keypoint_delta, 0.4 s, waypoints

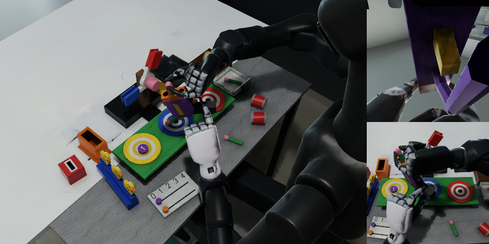R -38 706 681, -97 -16 -19, 18 7 -98, 14, tips 12 101 167, 13 135 184, -2 93 119, -22 96 123, -41 100 123. L 59 810 687, 9 -15 99, -8 -99 -14, 28, tips 31 106 165, 32 157 173, 30 105 106, 50 108 102, 68 113 99. Camera 1036, 0 78 62, 100 0 0

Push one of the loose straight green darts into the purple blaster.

R497511520508507453509503482t500500500i500500500 L499501500499524504496478497t500500500i500499500
